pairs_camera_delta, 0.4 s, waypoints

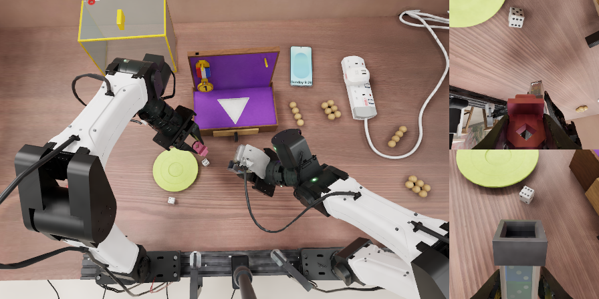R 49 56 726, -66 1 75, 33 -90 29, 22. L -67 -8 682, 54 50 68, 57 -81 15, 24. Camera 785, -1 -30 -95

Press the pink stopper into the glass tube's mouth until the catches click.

R: position x=+0 y=+0 z=+0 rotation rx=+0.3 ry=+0.2 rz=+0.3 grip=-11 | L: position x=+52 y=+27 z=-1 rotation rx=-11.1 ry=-1.2 rz=-14.9 grip=-10
